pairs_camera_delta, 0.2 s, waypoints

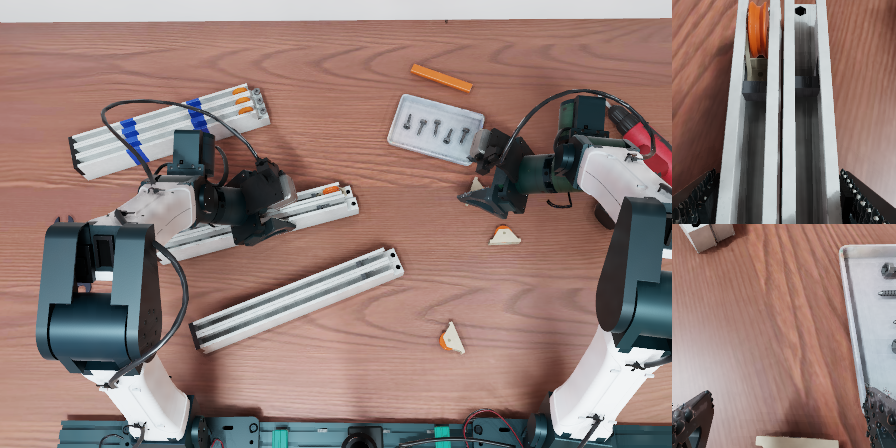R 217 -74 909, -72 0 69, 31 -90 32, 71. L -86 -21 928, 71 6 70, 26 91 -34, 48. Camera 900, -4 -34 -94

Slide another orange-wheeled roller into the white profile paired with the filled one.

R: position x=+14 y=+5 z=+2 rotation rx=-0.4 ry=+0.9 rz=+2.7 grip=+1 | L: grip=-1
